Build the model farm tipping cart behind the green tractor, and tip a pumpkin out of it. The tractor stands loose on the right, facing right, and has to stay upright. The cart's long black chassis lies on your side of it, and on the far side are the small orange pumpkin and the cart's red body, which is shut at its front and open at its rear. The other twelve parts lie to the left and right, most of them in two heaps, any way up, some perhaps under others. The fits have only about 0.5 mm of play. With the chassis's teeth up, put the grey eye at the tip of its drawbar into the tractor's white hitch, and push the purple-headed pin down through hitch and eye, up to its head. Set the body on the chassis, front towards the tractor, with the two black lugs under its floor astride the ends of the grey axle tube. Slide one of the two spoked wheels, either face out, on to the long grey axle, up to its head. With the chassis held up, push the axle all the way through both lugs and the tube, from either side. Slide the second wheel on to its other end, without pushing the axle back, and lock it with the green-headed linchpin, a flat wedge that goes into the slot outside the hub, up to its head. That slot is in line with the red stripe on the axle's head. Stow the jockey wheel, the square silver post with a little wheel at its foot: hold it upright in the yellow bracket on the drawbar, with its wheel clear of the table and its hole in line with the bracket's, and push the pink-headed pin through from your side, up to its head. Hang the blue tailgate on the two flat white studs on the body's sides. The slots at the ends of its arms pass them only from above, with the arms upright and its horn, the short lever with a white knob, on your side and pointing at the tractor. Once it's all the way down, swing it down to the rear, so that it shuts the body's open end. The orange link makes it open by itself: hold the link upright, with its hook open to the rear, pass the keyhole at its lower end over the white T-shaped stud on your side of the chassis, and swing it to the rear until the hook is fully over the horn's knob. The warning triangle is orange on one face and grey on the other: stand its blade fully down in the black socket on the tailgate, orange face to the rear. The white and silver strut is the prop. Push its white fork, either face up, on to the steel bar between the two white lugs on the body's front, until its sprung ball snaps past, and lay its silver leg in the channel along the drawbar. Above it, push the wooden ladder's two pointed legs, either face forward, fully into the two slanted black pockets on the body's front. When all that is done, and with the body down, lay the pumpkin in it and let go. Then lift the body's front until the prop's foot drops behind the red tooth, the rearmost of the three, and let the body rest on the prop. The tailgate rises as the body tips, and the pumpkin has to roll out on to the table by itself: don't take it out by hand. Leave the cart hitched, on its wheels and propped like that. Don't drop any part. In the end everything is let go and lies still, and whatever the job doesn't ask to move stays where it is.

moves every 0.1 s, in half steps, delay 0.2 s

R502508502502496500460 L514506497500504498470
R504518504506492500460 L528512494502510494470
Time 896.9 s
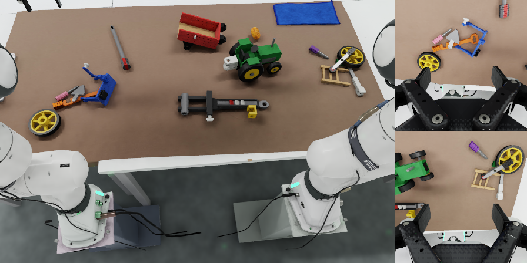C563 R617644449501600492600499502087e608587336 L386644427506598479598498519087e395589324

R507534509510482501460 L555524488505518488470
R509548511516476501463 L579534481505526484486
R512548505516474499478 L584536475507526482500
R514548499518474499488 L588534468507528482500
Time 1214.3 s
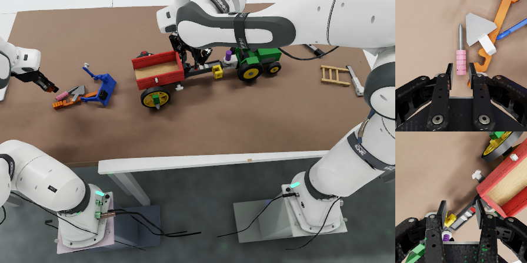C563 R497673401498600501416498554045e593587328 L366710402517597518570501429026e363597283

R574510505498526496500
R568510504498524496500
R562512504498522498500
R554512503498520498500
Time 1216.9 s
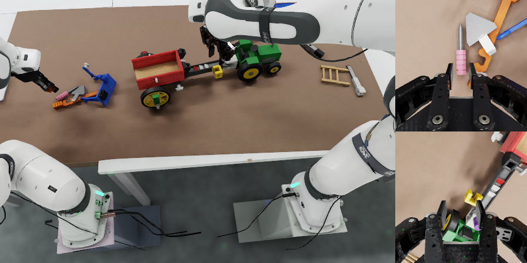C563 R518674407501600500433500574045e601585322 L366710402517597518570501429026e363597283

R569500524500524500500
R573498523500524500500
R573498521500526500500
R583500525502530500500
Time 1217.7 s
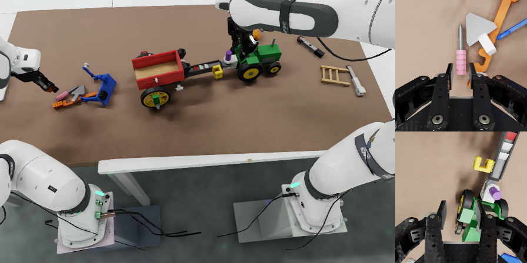C563 R538674415500600499454501589045e605585318 L366710402517597518570501429026e363597283

R566500526502522500500
R568500526502524498500
R572498529502526498500
R582498533502530498500
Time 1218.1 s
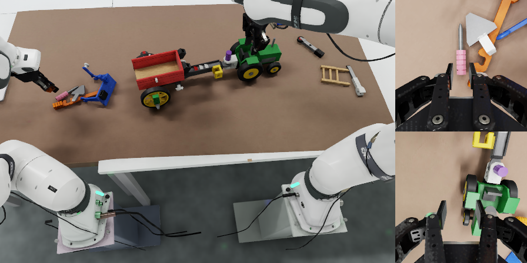C563 R549674419499600498468501595045e607585317 L366710402517597518570501429026e363597283

R566498526502522498500
R572498527504524496500
R576500529504526496500
R588500534504530496500
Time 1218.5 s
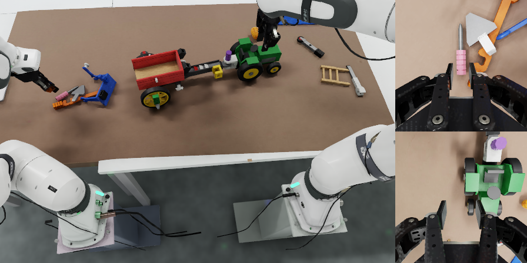C563 R560674423498600498481502598045e609585316 L366710402517597518570501429026e363597283

R572500529504522494500
R576498531504524494500
R580498533504526494500
R590498538505530492500
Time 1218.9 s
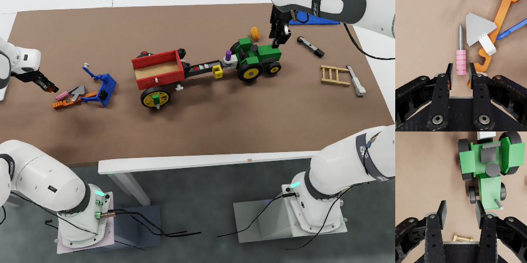C563 R570674427497600498495502600045e610585316 L366710402517597518570501429026e363597283

R574498533505522492500
R578498535505522492500
R580498539503524492500
R591498546503528492500
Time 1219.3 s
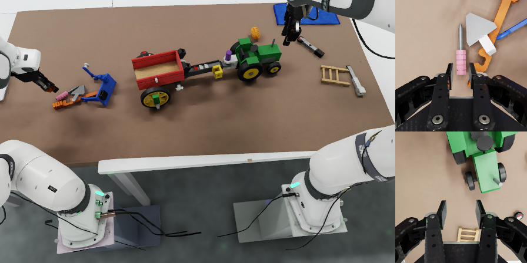C563 R579675429497600498508502600045e610585316 L366710402517597518570501429026e363597283

R573498543503522492500
R577498549503524492500
R579500553503526492500
R590500560503530490500
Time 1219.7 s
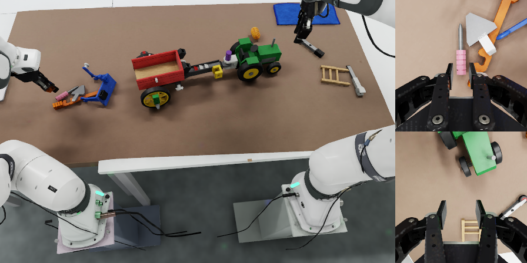C563 R590674432496600498521502598045e611585316 L366710402517597518570501429026e363597283

R574504557501522490500
R578504559501522490500
R582506561499524490500
R594506566499530490500
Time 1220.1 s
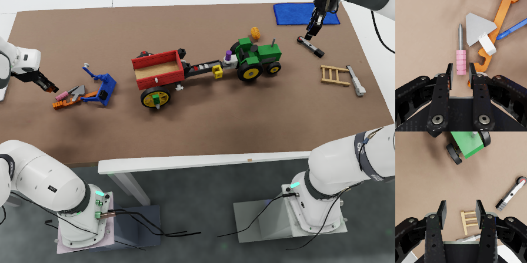C563 R600674435496600500534502594045e611585317 L366710402517597518570501429026e363597283

R578506559499522490500
R580510559503524492500
R582514559504526496500
R577514555504524496500
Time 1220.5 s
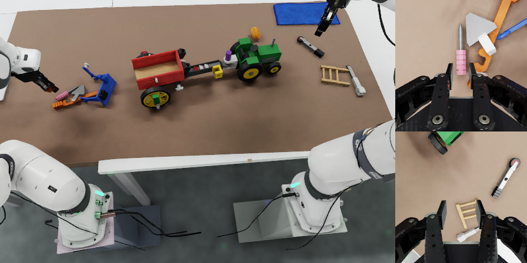C563 R612674440496600500547502588045e611585321 L366710402517597518570501429026e363597283

R571524553512522507500
R559534552519522515500
R551546549529520524500
R548558539532516526500
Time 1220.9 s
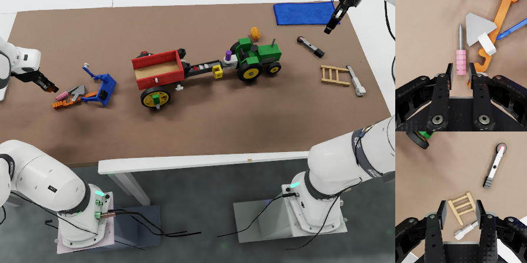C563 R622675445492600506559499581045e612585324 L366710402517597518570501429026e363597283

R544564529534512528500
R541562523536512530500
R539558521536510530500
R539556519536510530500
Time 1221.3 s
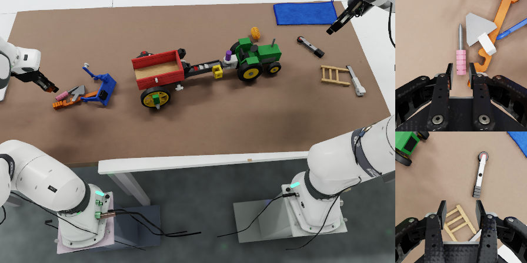C563 R628683450477594525567497574045e614585324 L366710402517597518570501429026e363597283

R535548518531508524500
R529542520523506518500
R523538524517504513500
R518536527517502511500
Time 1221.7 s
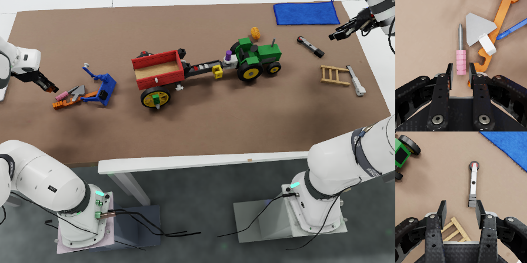C563 R633689450464584541572498569045e616586324 L366710402517597518570501429026e363597283

R524546532521504515500
R530558530523504522500
R530570526521504519500
R529574522515500513500
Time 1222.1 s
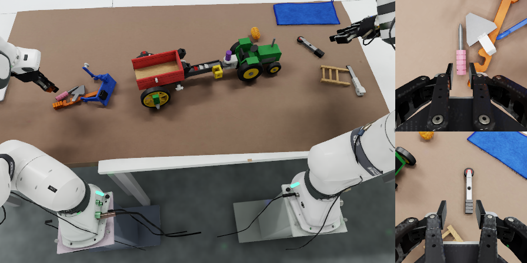C563 R635692452456574552576499565045e617586327 L366710402517597518570501429026e363597283

R523564522508498505500
R515556521
R513546523
R512538525502496496500
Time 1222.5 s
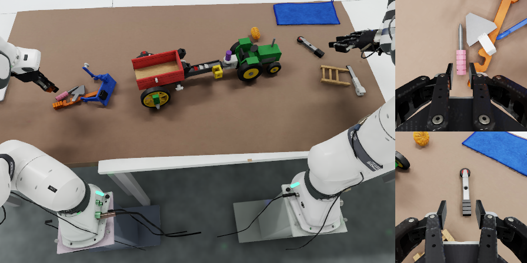C563 R637701452451564559578502562045e616588335 L366710402517597518570501429026e363597283

R513528523502496494500
R513528521502494494500
R513526521502494494500
R513528521502494494500
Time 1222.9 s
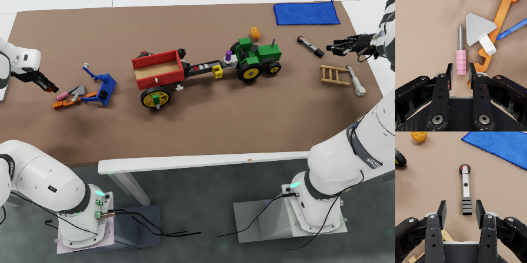C563 R637705453451564559578503562045e616589340 L366710402517597518570501429026e363597283

R515530521500494494500
R515532519500494494500
R515528521500494494500
R513522521500494494500
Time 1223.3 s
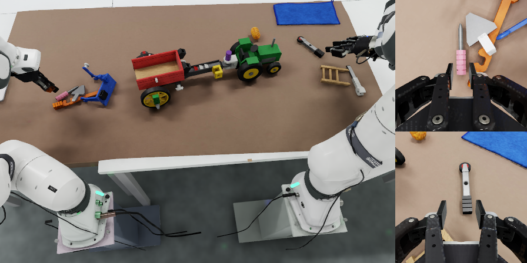C563 R637707453451563560578503562045e615589341 L366710402517597518570501429026e363597283

R513518521500494494500
R513514521502494494500
R511512521502494494500
R511512519502494494500
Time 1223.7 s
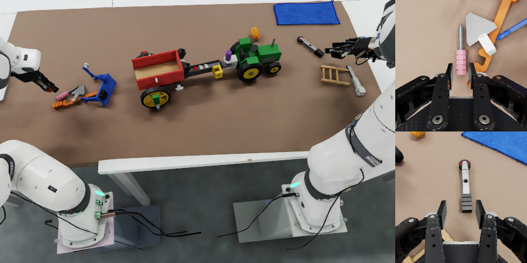C563 R638709453451564559578503562045e615590343 L366710402517597518570501429026e363597283

R511514517500496496500
R507514512
R503510508
R500504504
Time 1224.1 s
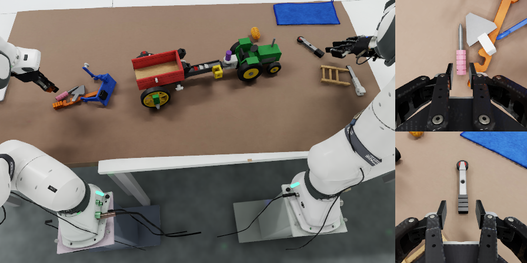C563 R639710455451564559577501564045e615590345 L366710402517597518570501429026e363597283

hold
R498492498
R498492496
R498492496
